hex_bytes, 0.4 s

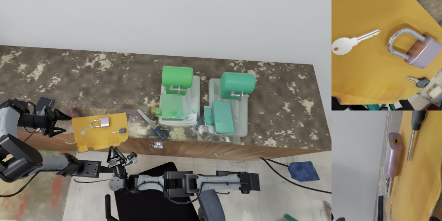R -264 915 118, -35 4 94, 12 99 0, 50. L -483 823 226, 57 81 13, 53 -48 70, 70. Camera 950, 0 94 34, 100 0 0

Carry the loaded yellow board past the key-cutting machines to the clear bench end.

8018B07CD82580B87C7D77F378A7687977D7773489
